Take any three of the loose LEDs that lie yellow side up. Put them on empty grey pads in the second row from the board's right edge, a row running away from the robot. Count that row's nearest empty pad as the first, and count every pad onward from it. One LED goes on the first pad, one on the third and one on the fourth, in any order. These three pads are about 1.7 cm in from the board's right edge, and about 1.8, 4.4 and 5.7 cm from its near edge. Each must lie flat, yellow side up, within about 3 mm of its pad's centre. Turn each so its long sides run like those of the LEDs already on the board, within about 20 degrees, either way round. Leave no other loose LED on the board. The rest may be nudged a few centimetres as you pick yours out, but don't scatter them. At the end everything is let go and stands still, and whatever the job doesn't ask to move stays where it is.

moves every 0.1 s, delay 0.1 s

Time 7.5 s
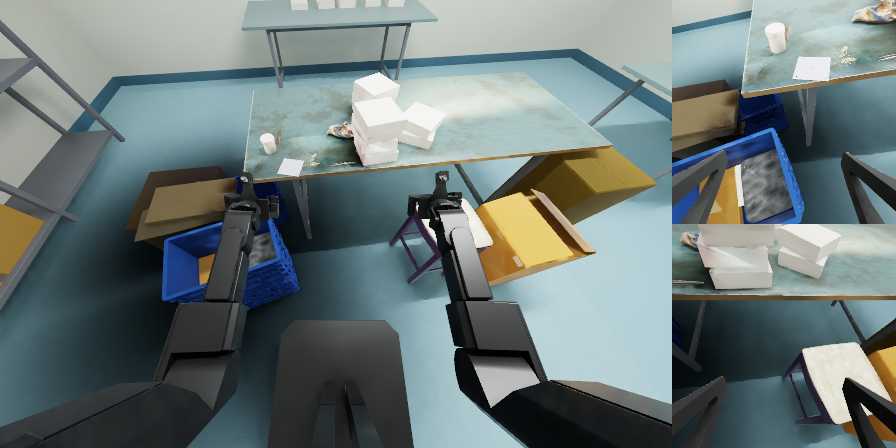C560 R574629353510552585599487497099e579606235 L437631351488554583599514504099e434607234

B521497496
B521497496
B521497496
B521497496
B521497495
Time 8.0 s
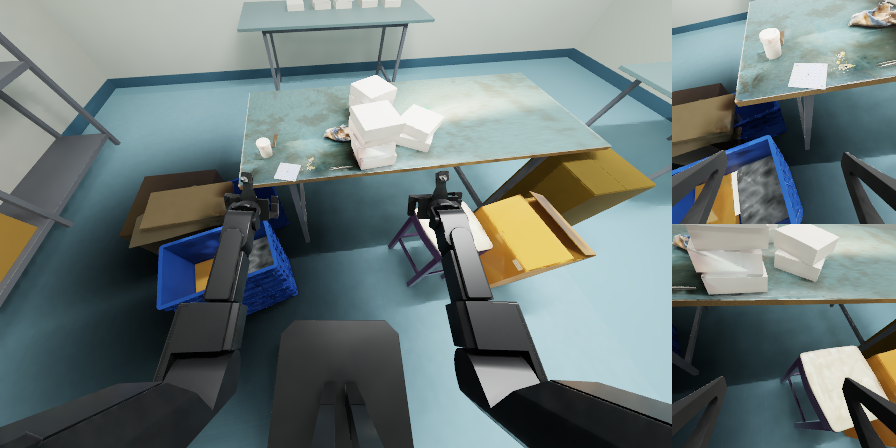C560 R578629356511552584599487496099e581606238 L441630356490554583599514503099e436606239

B521497495
B521497495
B521497495
B521497496
B521497496
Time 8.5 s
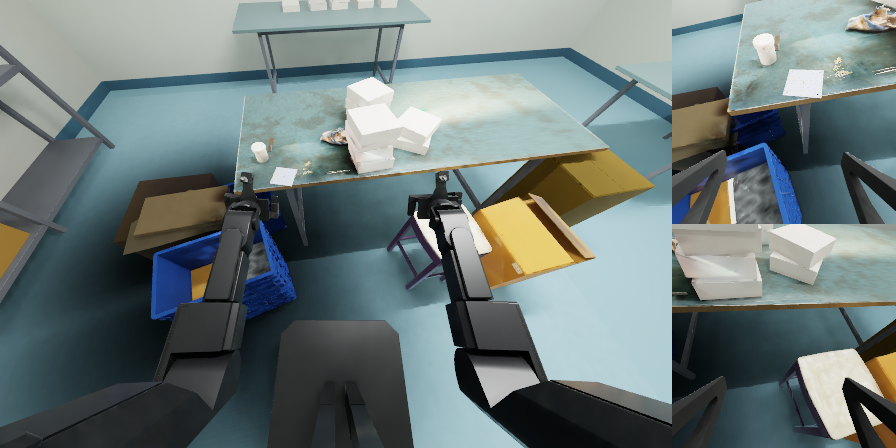C560 R574629352510552584599487496099e578606234 L437630352489554583599514503099e433606234

B521497496
B521497496
B521497496
B521497495
B521497495
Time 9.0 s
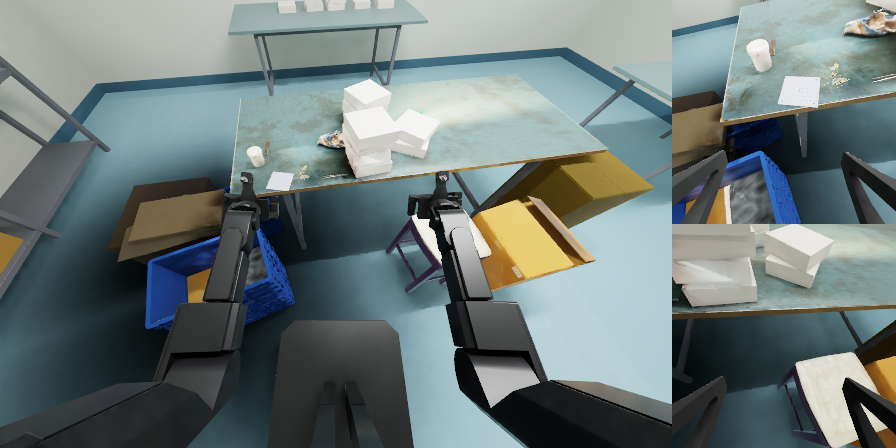C561 R573633351511552584599487496099e577611233 L436635351489554583599514503099e431611234

B521498495
B522498496
B522498496
B522497496
B521497496
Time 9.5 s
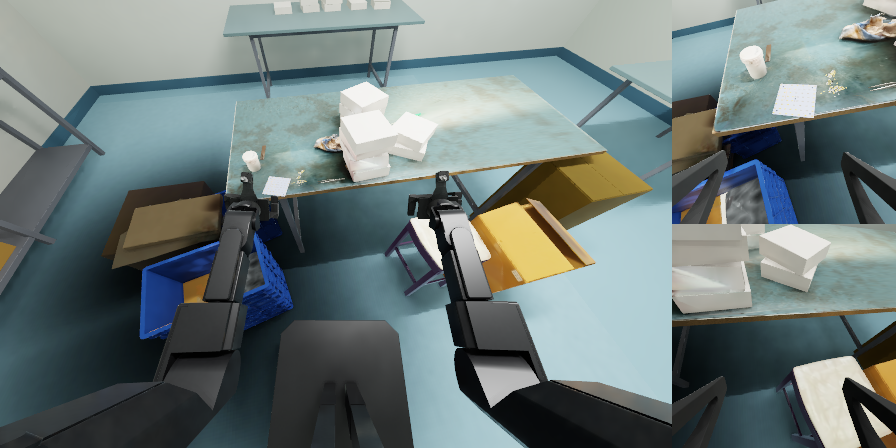C560 R577632351510552585599487496099e580609233 L439633350489554583599514504099e435609233

B521497495
B521497495
B521497495
B521497495
B521497496
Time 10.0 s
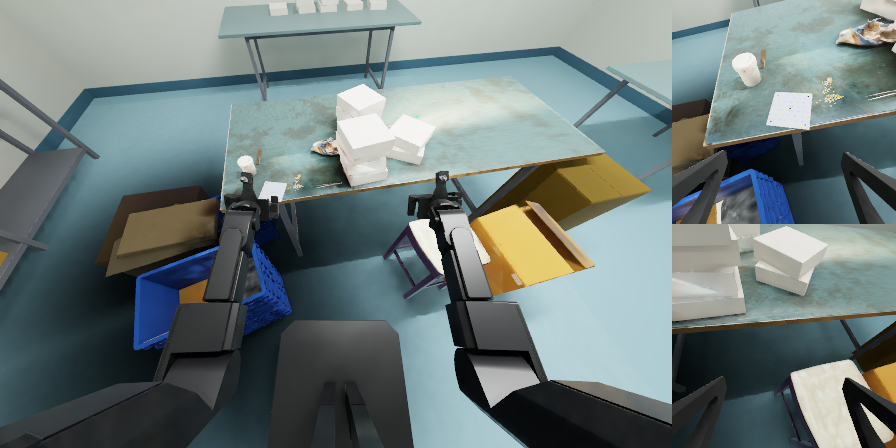C560 R575635355510552585599487497099e579612237 L437636354489554583599514504099e434612236

B521497496
B521497496
B521497496
B521498496
B521498495
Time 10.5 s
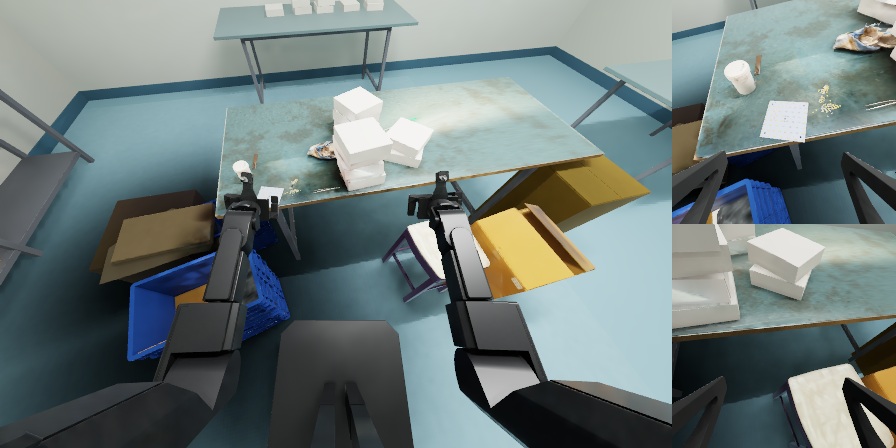C560 R575629356510552585599487497099e579606238 L438630355489554583599514504099e434606237

B521498495
B522497495
B522497496
B522497496
B521497496
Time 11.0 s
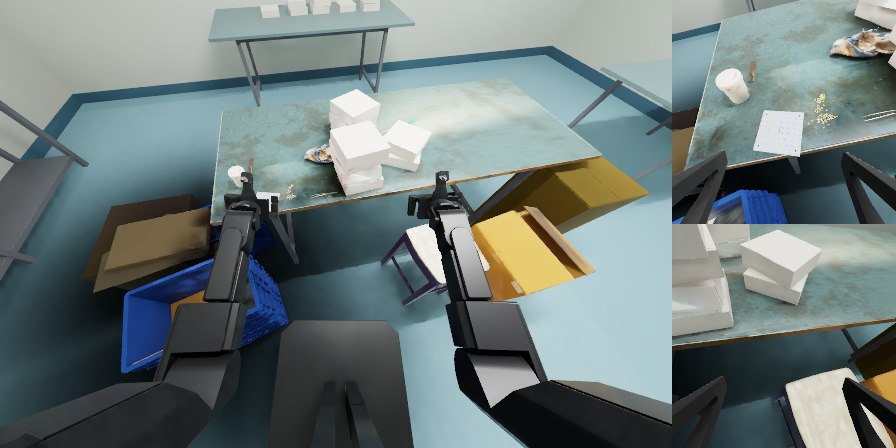C560 R573631352509552585599487497099e578608234 L436633351488554583599514504099e433609233

B521497496
B521497495
B521497495
B521498496
B521498496
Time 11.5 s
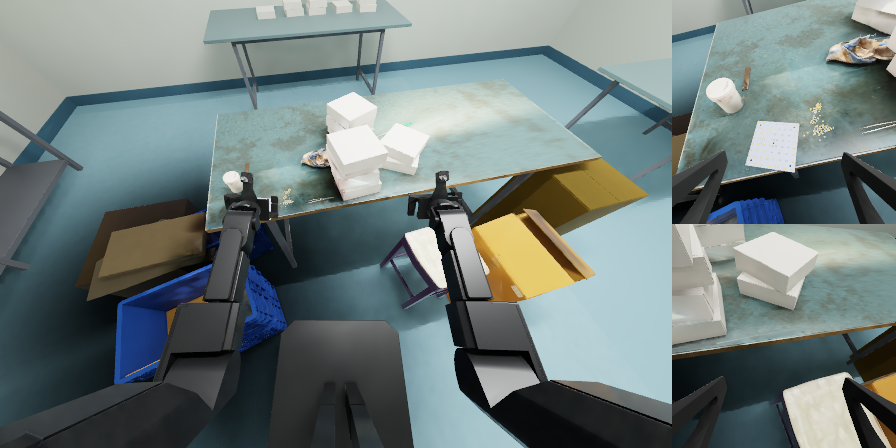C560 R569628353510552585599487497099e573605235 L431630352489554583599514504099e428606234

B521498496
B521497495
B521497495
B521497495
B521497495
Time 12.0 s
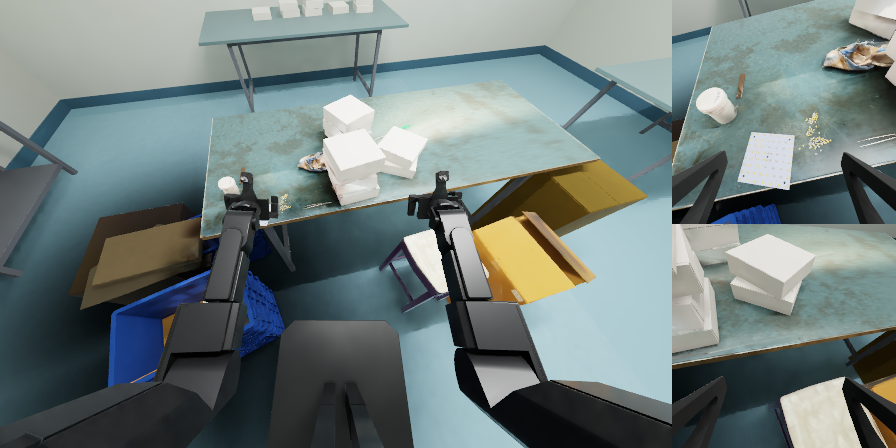C560 R576630350510552584599487496099e579607232 L438632350489554583599514503099e434607233

B522497496
B522497496
B522497496
B521498496
B521498496
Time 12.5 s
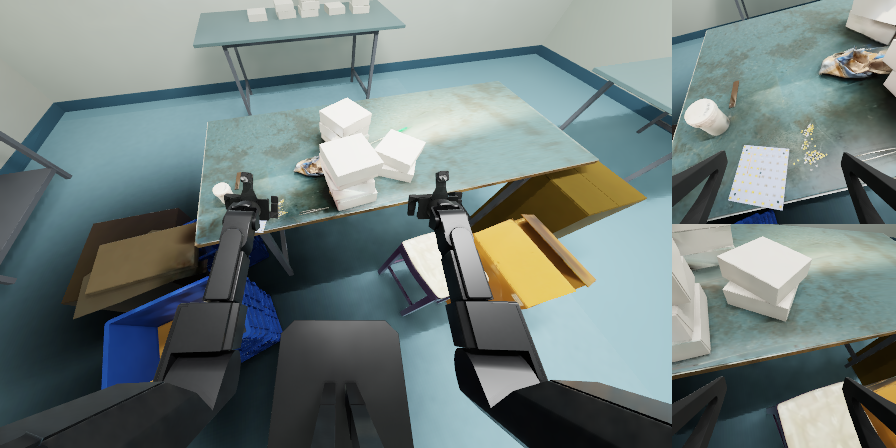C560 R575632354510552585599487496099e579609236 L438633354489554583599514504099e434609236

B521498495
B521497495
B521497495
B521497495
B521497496
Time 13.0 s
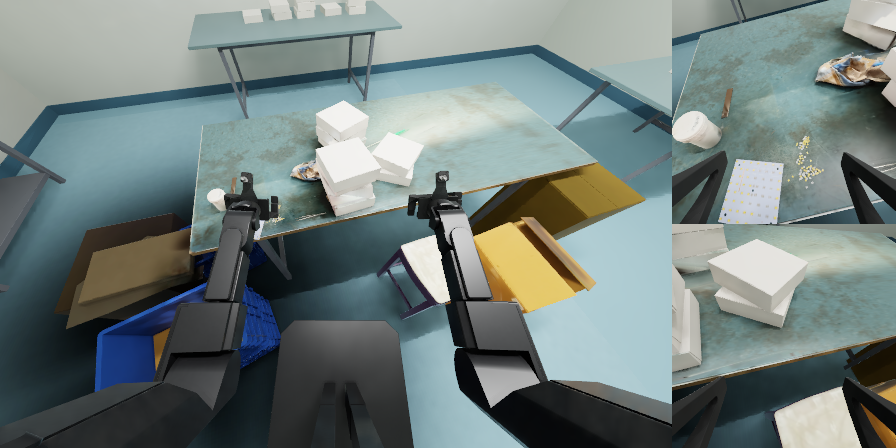C560 R576628353510552585599487497099e580605235 L438630351488554583599514504099e435606234

B521497496
B521498496
B521498496
B522498496
B522497495
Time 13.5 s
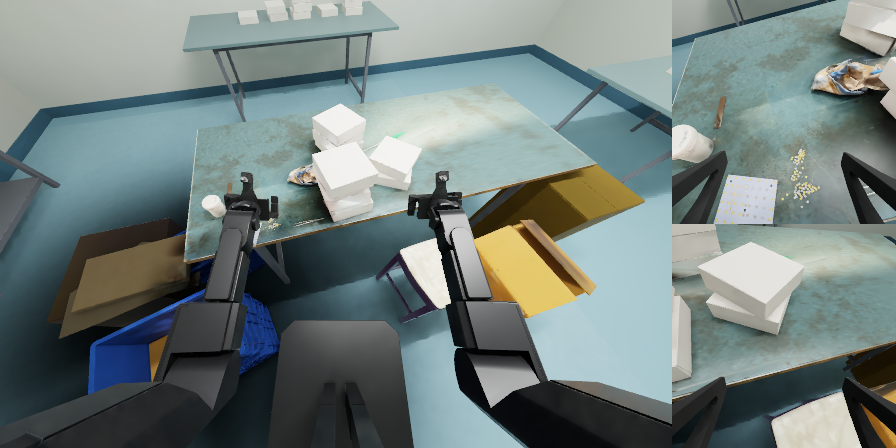C559 R575629355511552584599487496099e579606237 L438630356490554583599514503099e434606238

B522497495
B521497495
B521497496
B516498497
B511499498
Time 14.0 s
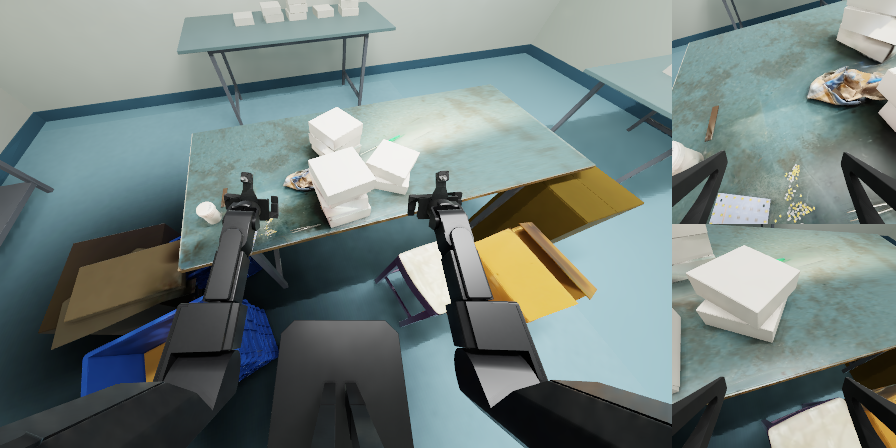C560 R576630353509552585599487498099e581607235 L438632351488554583599514505099e436608233

B507499499
hold
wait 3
L499502500499500500500e500500501
L496508499495499499500e500500504
L492516498489498499500e501499507
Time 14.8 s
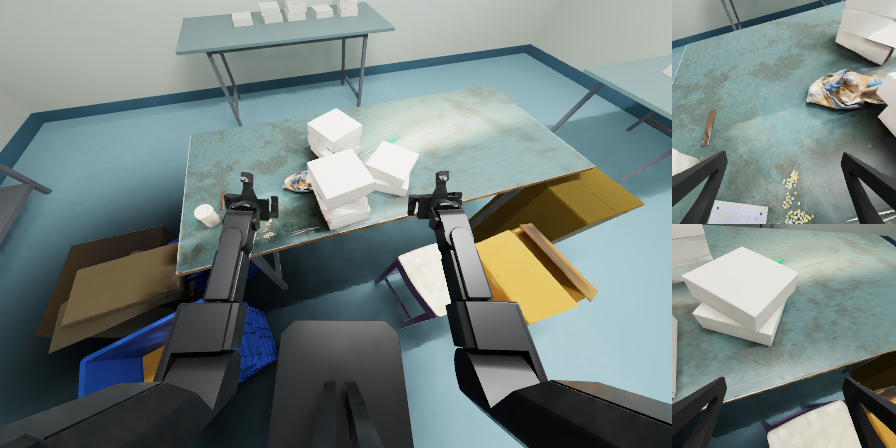C561 R574634345509552585599487498099e579611227 L437636342488556582599514504099e434611226

L487522496484496498500e502499512
L484525496481495497500e502498516
L485528492478496496500e502498517
L487529487475496495500e503498518
L489528484474495494500e504498519
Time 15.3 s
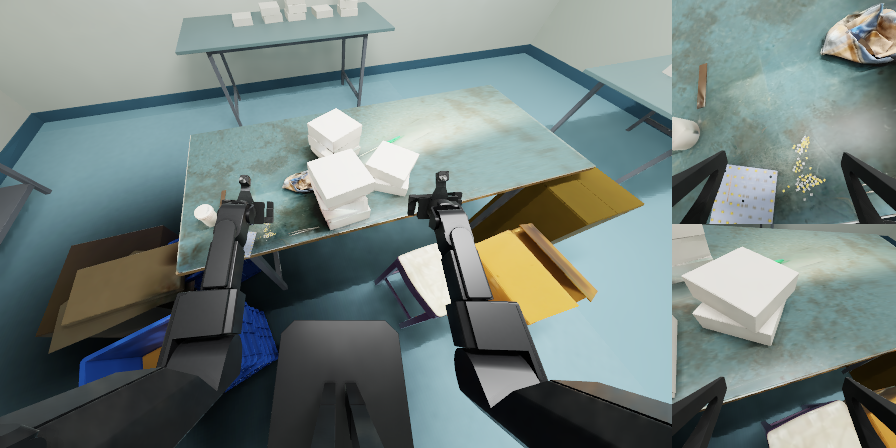C561 R574634345509552585599487498099e579611227 L429649336487583554599512505099e434610231

L493524483475496493500e505497520
L498520481475496492500e506497519
L500515480477497493500e505497518
L502511483480498493500e505497516
L503508486483498493500e505497514
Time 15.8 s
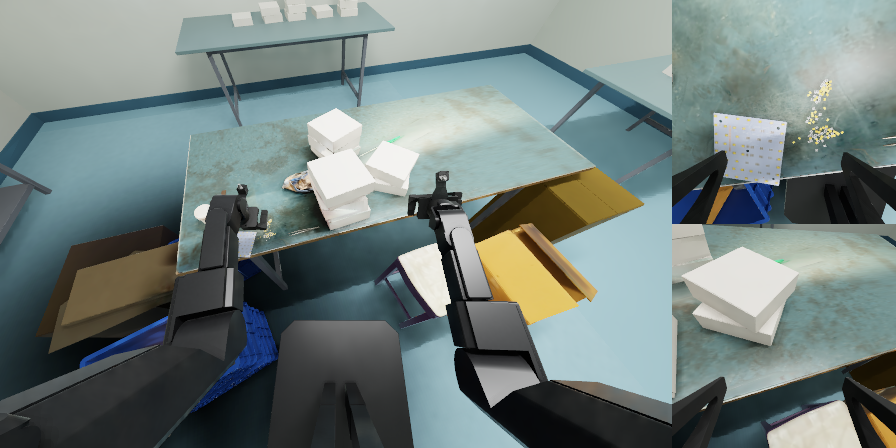C561 R574634345509552585599487498099e579611227 L426657325494599512600505507099e435609239

L504505490487499494500e504498512
L505503495492500496500e503499508
L505502499497500498500e503499504
L505502501
L505502501
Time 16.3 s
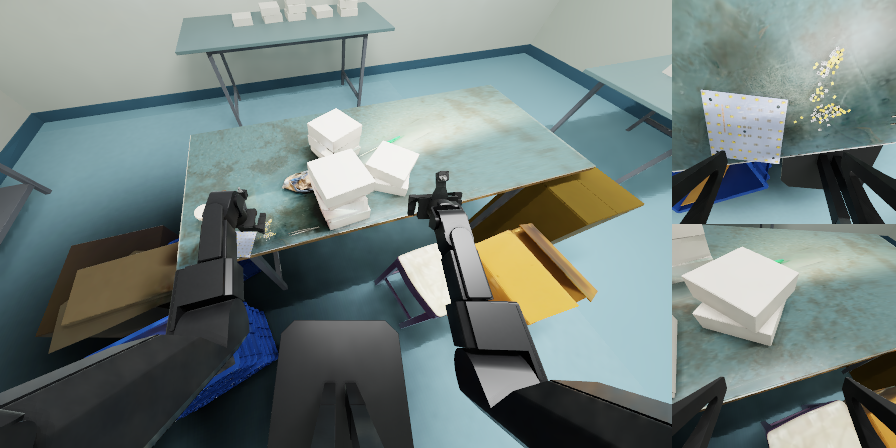C561 R574634345509552585599487498099e579611227 L425658322498600500600502508099e436608242

L505502501
L505502501
L504501501
L502499501
L500500501
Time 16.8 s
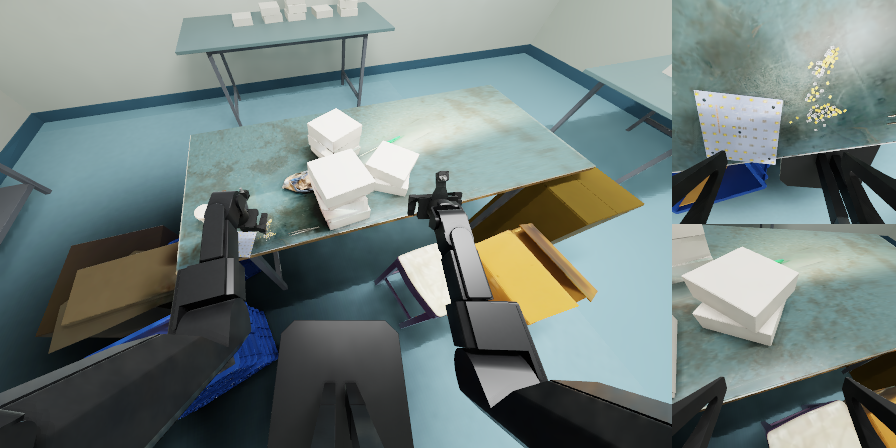C561 R574634345509552585599487498099e579611227 L427659322499600500600501508099e436608243

hold
L506509504500506500460
L510515507500512500460
L507514503498510500460
L503512502498508501460
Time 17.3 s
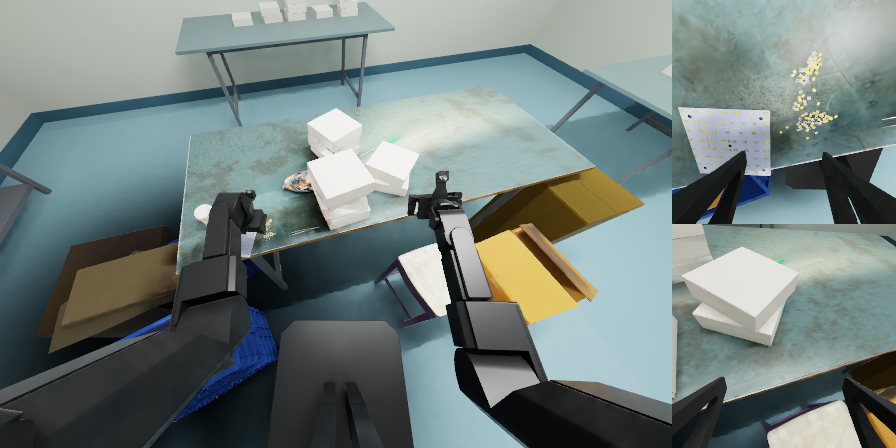C561 R574634345509552585599487498099e579611227 L431663324501600500600499496041e436607245

L502511504500508501461
L500510503499508502477
L496508502499506502495
L494507501499505502500
L491506500499503502500
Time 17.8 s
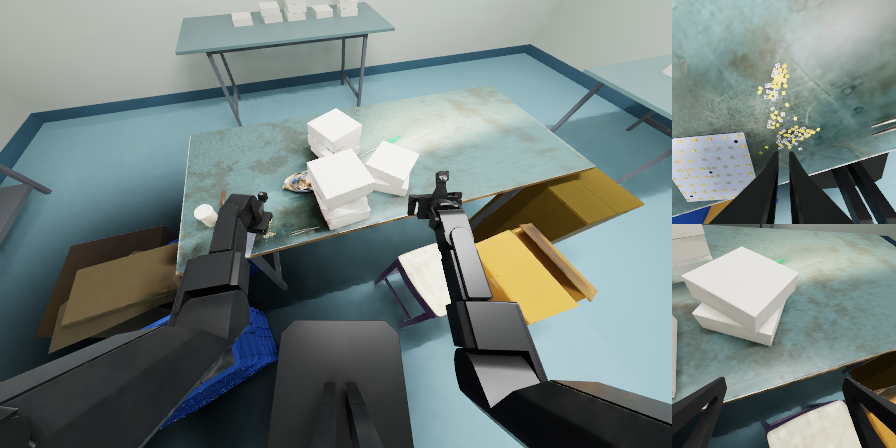C561 R574634345509552585599487498099e579611227 L435667326502600500599498485009e435606247

L488506498
L486506498
L487505498
L489503498
L491501499
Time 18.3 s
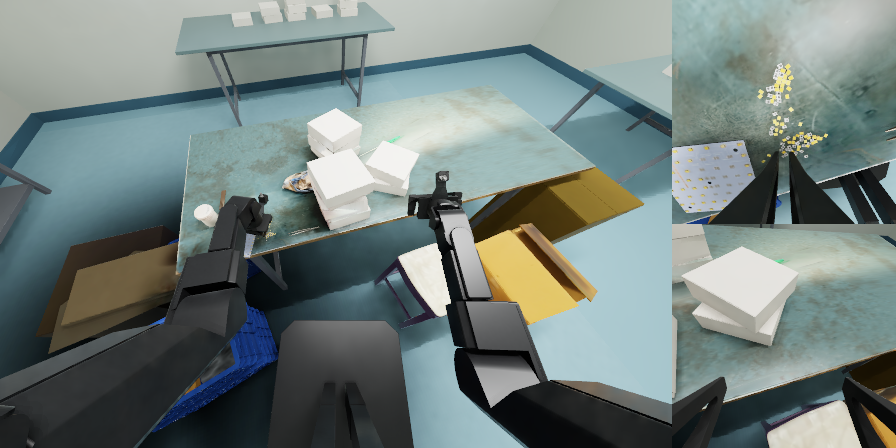C561 R574634345509552585599487498099e579611227 L434670326502600499599498484009e434606248

L491500500
L491499500
L491499500
L491499499
L492499499
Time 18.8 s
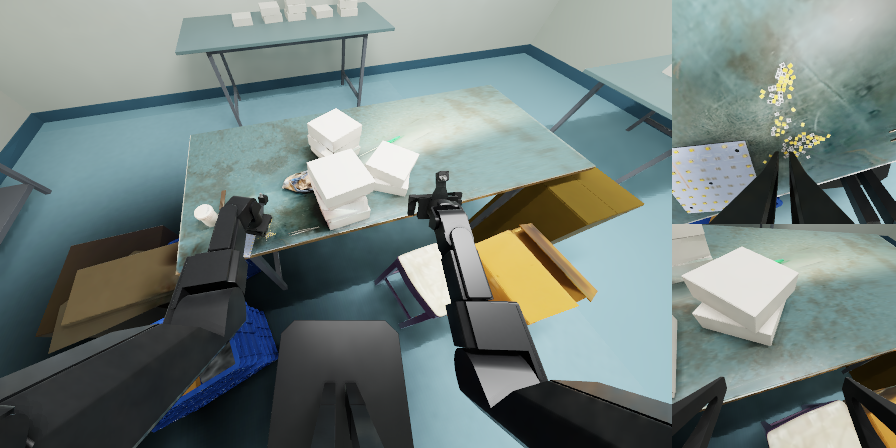C561 R574634345509552585599487498099e579611227 L432670326501600499599499484009e433606248

L496500500
hold
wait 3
L498502499
L496505499
L495506499
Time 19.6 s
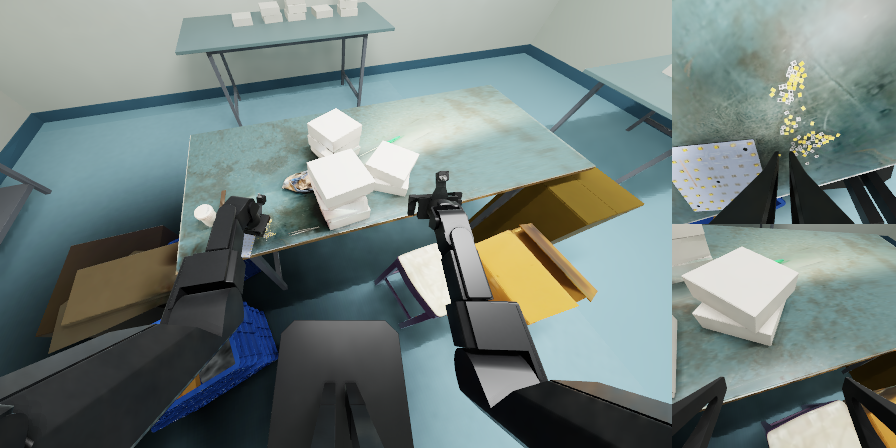C561 R574634345509552585599487498099e579611227 L431670326500600500599500484009e432605248

L496505498
L499502499
hold
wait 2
L501502500
L502504499
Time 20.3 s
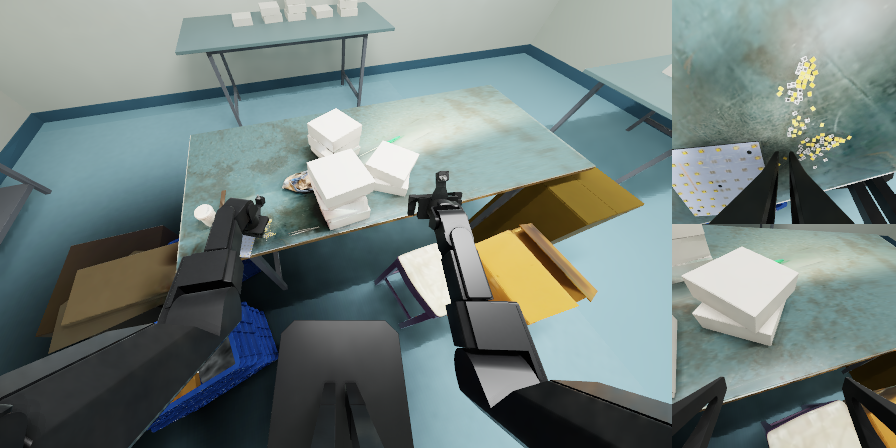C561 R574634345509552585599487498099e579611227 L430672325500600500599500484009e432605249

L502503499
L501502500
L502502499
L502502499
L501502498
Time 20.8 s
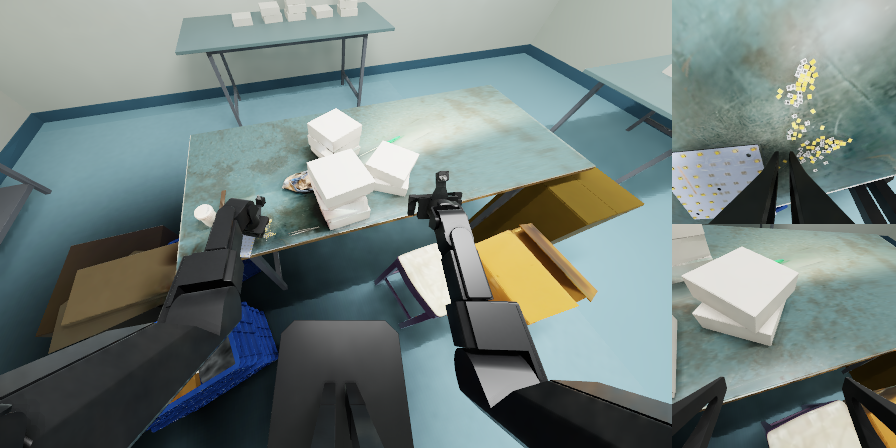C561 R574634345509552585599487498099e579611227 L430672325500600500599500484009e432605249

L501502498
L501502498
L501502498
L502502498
L501502498
L502501499
L501501499
hold
L501501500500500500495
L501500500500500500495
L500500500500499500495
L499497501
L499497500
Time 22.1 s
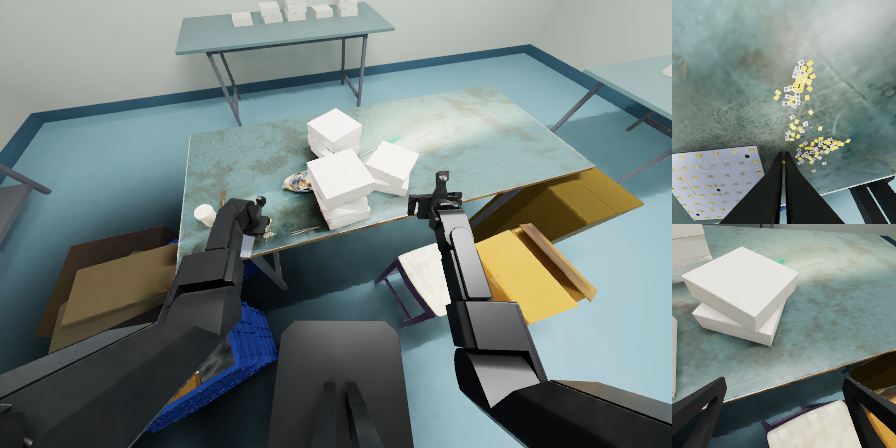C561 R574634345509552585599487498099e579611227 L430672326500600500599500484002e432605249

L499497501
L499488509504500501508
L498479517508501501500
L499482516507501501500
L499488509504500501500
L499493505
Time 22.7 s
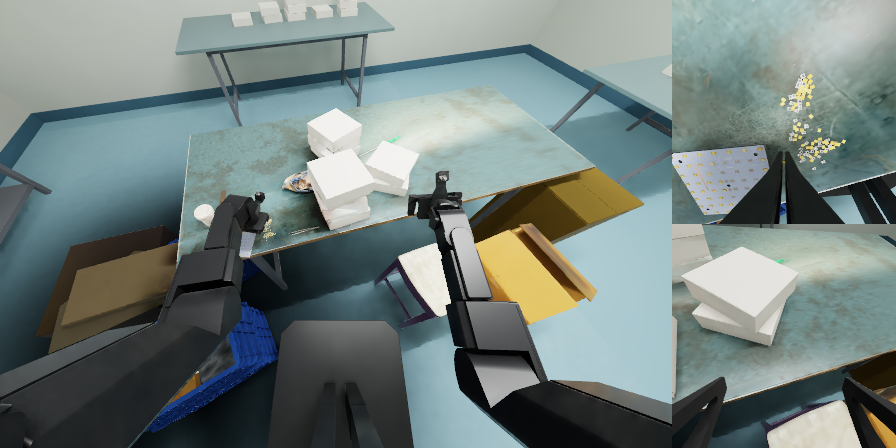C561 R574634345509552585599487498099e579611227 L430669328499600504599502483002e432605249

L499493505
L499493505
L499494505
L499495504
L500498502
L500498502
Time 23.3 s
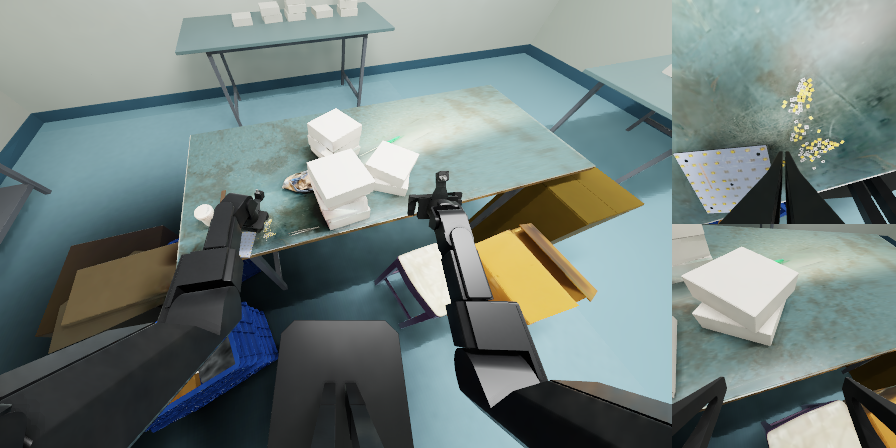C561 R574634345509552585599487498099e579611227 L430668329498600505599503483002e432605248

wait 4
L495500495500492499500
L490499491499484499500
L489501485498482498500
L492503482498483497500
L490503481498482498500
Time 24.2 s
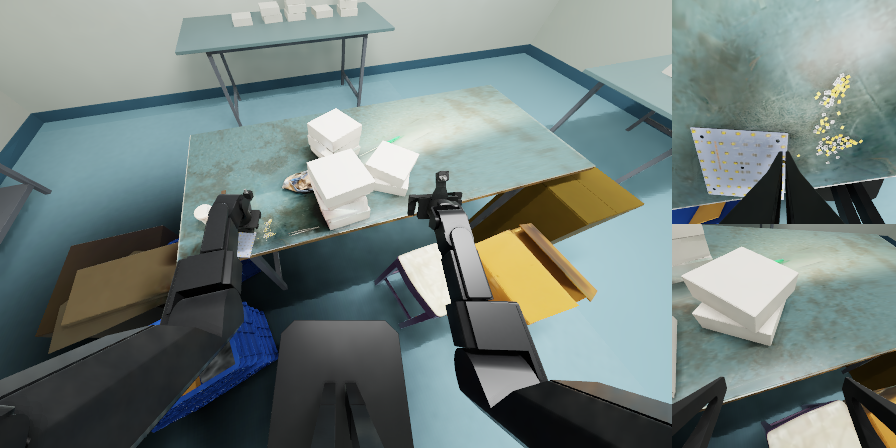C561 R574634345509552585599487498099e579611227 L423666325497600503600503507002e433606246

L490502484498484498500
L496502490499490498500
L497502491499490498500
L498503490499488498500
L498504490499489498500
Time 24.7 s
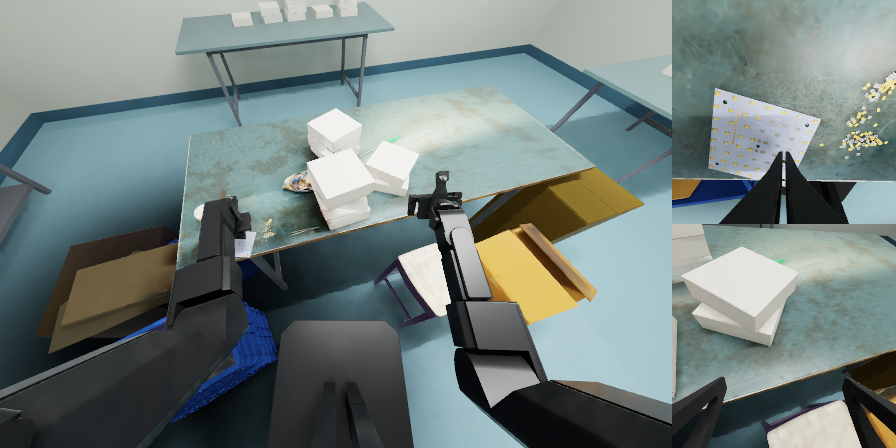C561 R574634345509552585599487498099e579611227 L418666321498600502595501531002e435608243

L501504492499494498500
L504505494
L507507495
L509510494
L510511493
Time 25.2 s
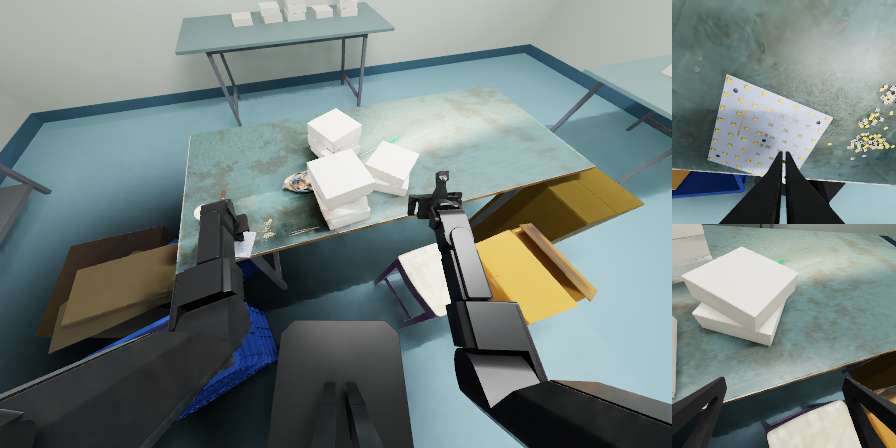C561 R574634345509552585599487498099e579611227 L418667319499600501593500536002e436609242

L508509493
L506508494
L505506495
L505506495
L505506495
L505506495
L504505496
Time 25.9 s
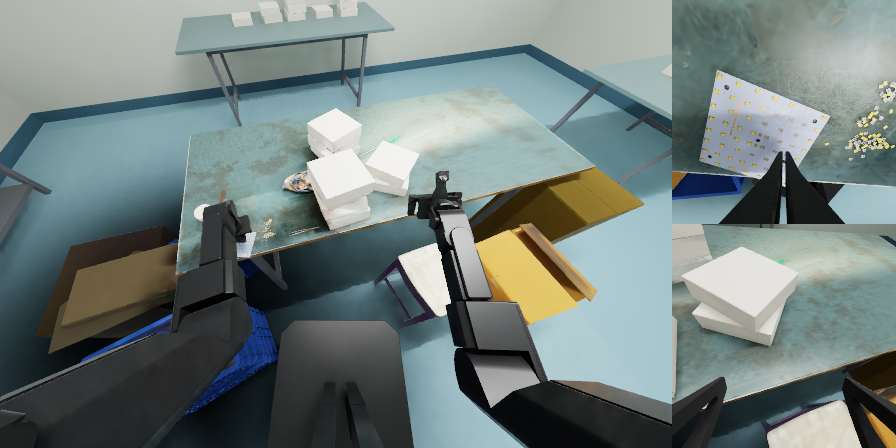C561 R574634345509552585599487498099e579611227 L419668318499600501593500536002e437609241

L502503497
L501502498
L500502498
L501502499
L500502499
hold
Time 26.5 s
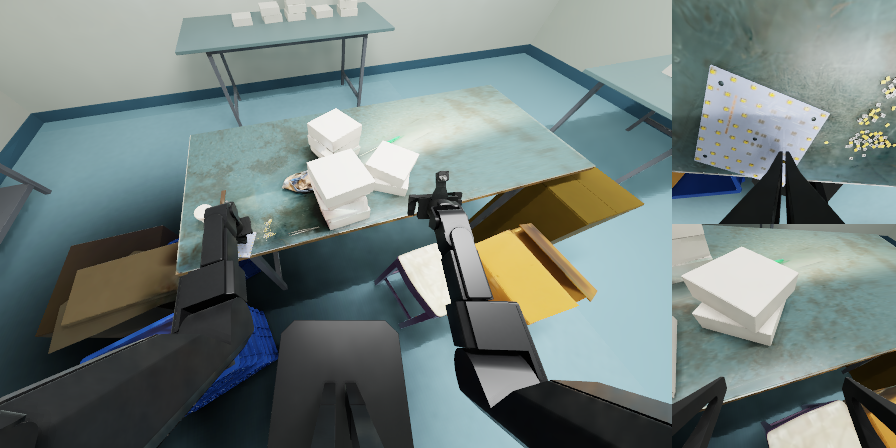C561 R574634345509552585599487498099e579611227 L420669318500600500593500536002e438609241

hold
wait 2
L501502499
L502505498
L502507496
L503508495
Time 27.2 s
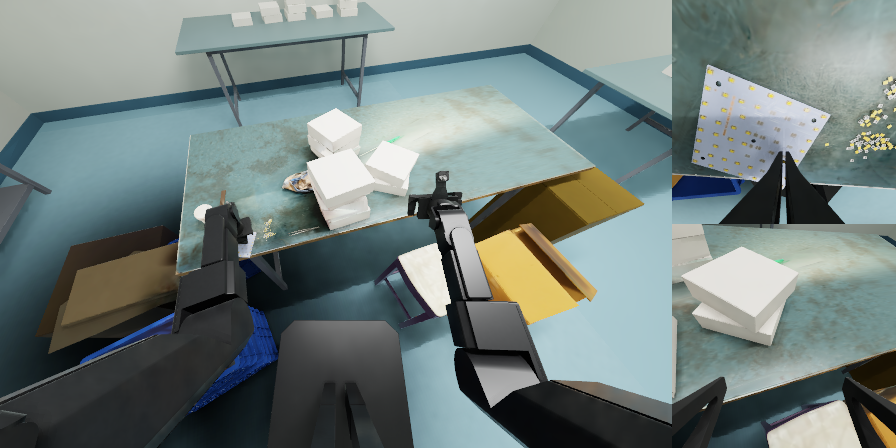C561 R574634345509552585599487498099e579611227 L420670317500600501593500536002e438609241

L502505496
L501502498
hold
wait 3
L499501500
L499501500500499500514
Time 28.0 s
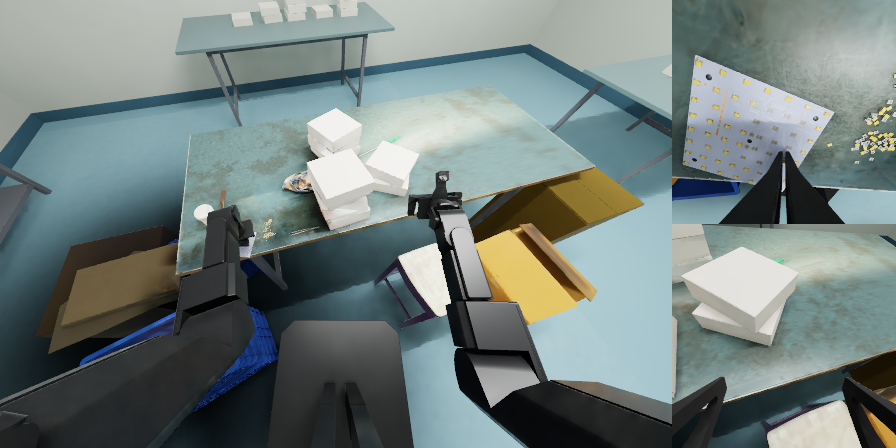C561 R574634345509552585599487498099e579611227 L420671317500600501593500536002e438609240

L499500500499500500509
hold
L499499502
L499499502
hold
L497492506503500502500
L494485511505499503500
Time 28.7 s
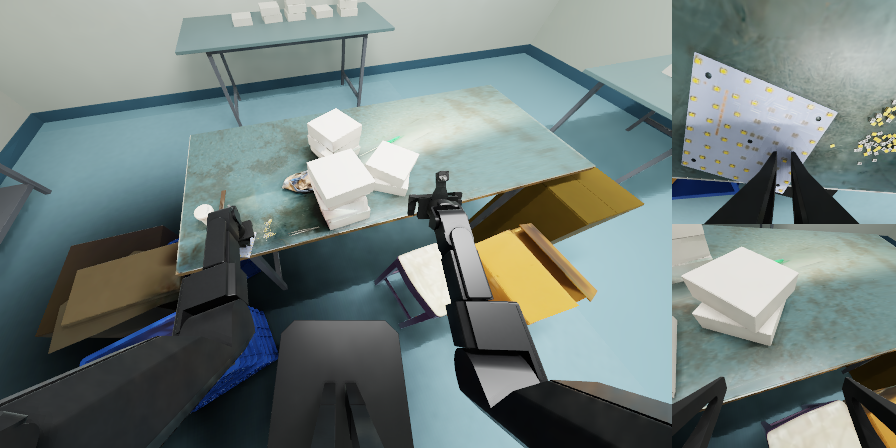C561 R574634345509552585599487498099e579611227 L420672316500600500593500536012e439609241

L501485513503495501500
L509486514501491500500
L513491513502494499500
L515493514502495498500
L509495509500493499500
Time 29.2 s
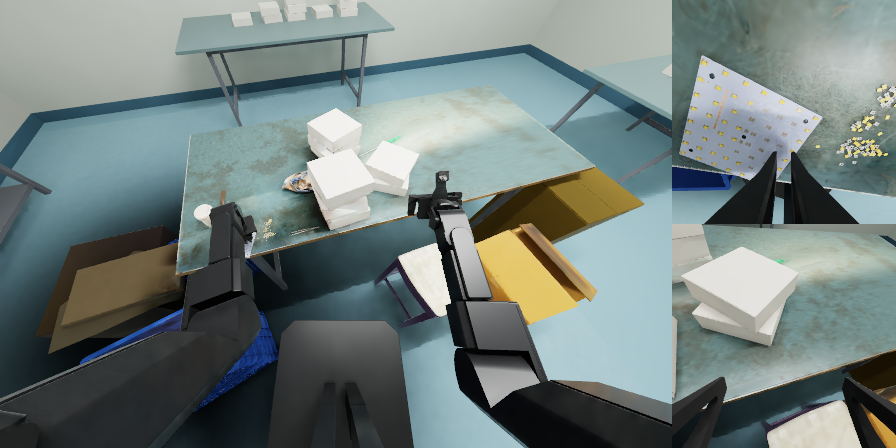C561 R574634345509552585599487498099e579611227 L422669319498600500588502547012e442609243

L510495510500494498500
L510496508500497498500
L508500505
L507503503
L508504504
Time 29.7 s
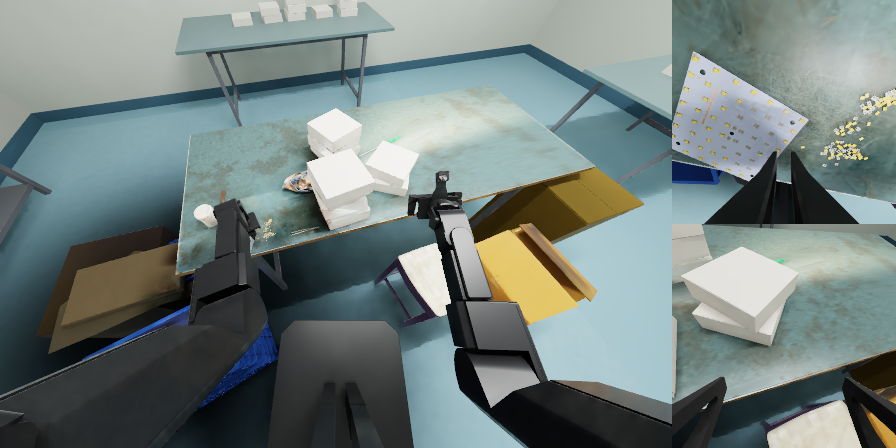C561 R574634345509552585599487498099e579611227 L425669320499600499586502551012e444609245

L509503505
L507501505
L504498505
L503497505
L503497505
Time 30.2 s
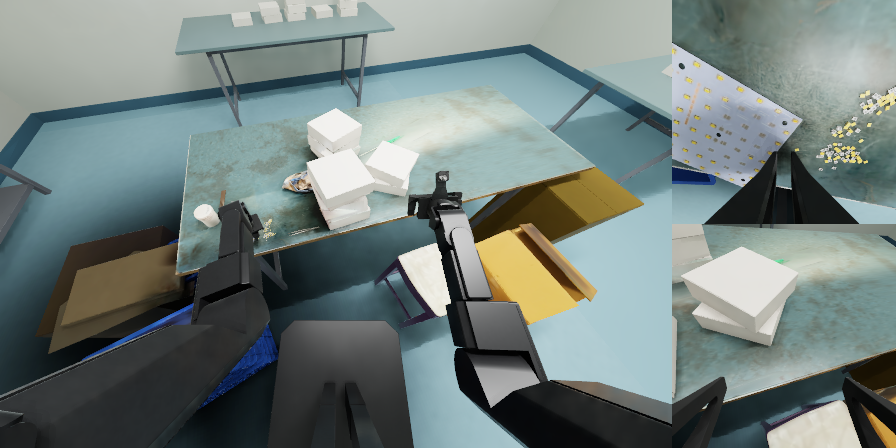C561 R574634345509552585599487498099e579611227 L426670321499600499586501551012e445609246

L503497505
L503497504
L502498503
L501499502
hold
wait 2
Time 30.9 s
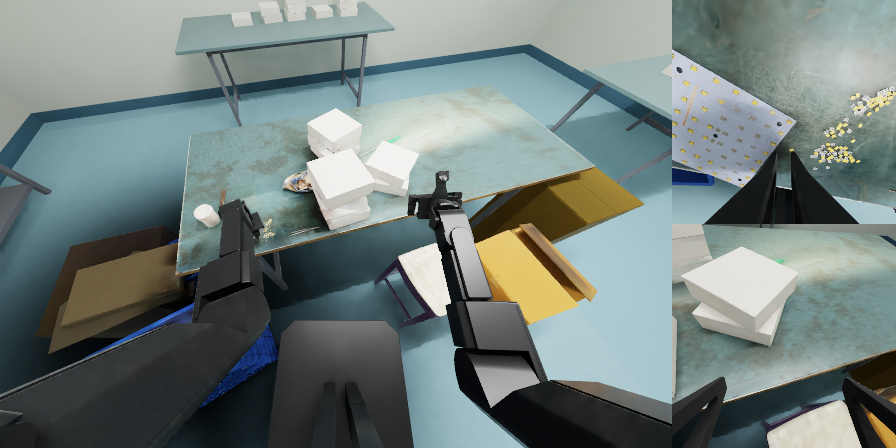C561 R574634345509552585599487498099e579611227 L427670322500600499586501551012e445609246

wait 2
L502502501
L504504501
L506506501
L505505500
L503503500
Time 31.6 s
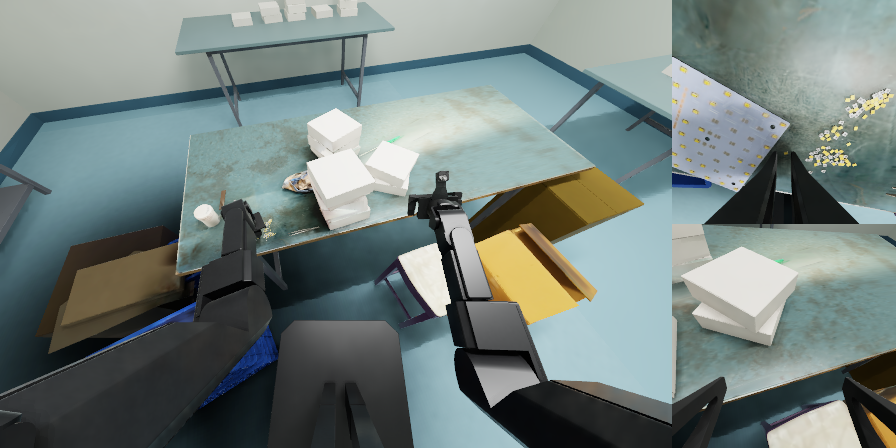C561 R574634345509552585599487498099e579611227 L429671322500600500586500551012e446609247

hold
hold
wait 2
L500502500
L500504499
L500503499
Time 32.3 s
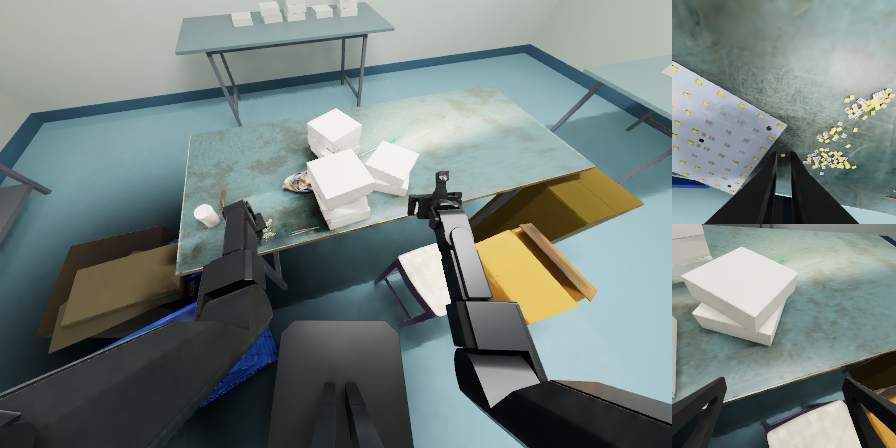C561 R574634345509552585599487498099e579611227 L429672322500600500586500551012e446608247

L500502499
L500502499
L500502498
L500502498
L500502498
L500502498
L500502498
L500502498
L500502498499500500495
L499502498499500500495
L499502497500500500495
L498500498
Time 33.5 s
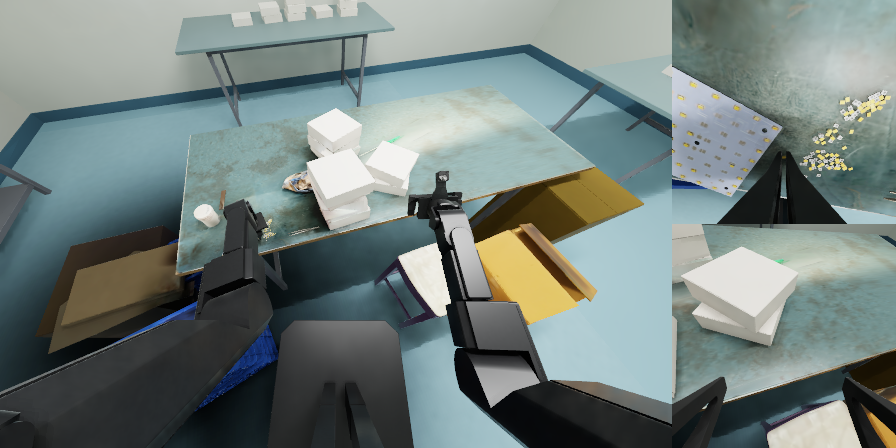C561 R574634345509552585599487498099e579611227 L429672323500600500586500551002e446608248

L498499499
L498499499
L498499499
L494490506503499502500
L491482512506499503500
L493483513506499502500
L496488509504499501500
